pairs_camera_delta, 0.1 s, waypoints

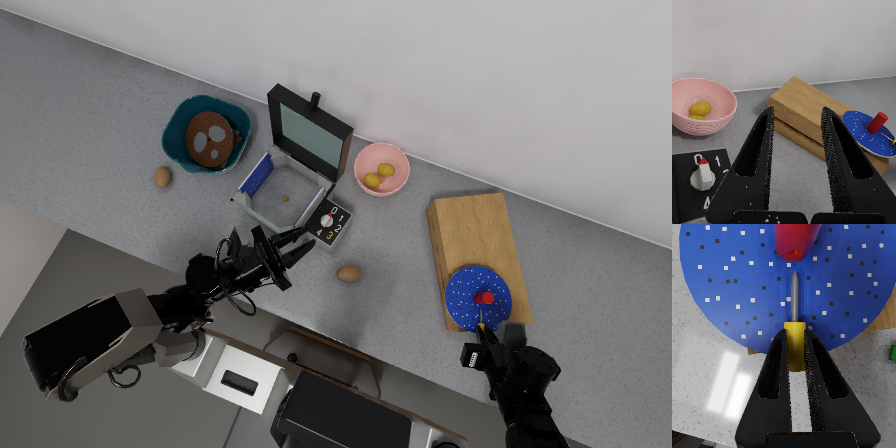R 318 232 733, 6 -43 90, 100 8 -3, 13. L -56 25 630, 87 -49 8, 45 71 -54, 31. Camera 907, 0 -24 -97

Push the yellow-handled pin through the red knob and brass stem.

R: position x=+0 y=+0 z=+0 rotation rx=+0.2 ry=-0.1 rz=+0.0 grip=-7 | L: position x=+0 y=+0 z=+1 rotation rx=-0.1 ry=+0.0 rz=+0.0 grip=+1
